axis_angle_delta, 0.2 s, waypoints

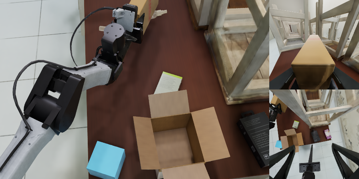R 278 -360 496, 48 0 -88, -1 -100 0, 98. L 679 12 187, 94 -33 1, -33 -94 3, 46. Camera 0 -4 850, 51 2 -86, 1 -100 -1

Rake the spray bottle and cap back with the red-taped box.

right position: 0.0 0.0 0.0
left position: 1.4 2.5 -2.1; rotation: 0.37 0.90 -0.25 1.6; gripper: 0.0
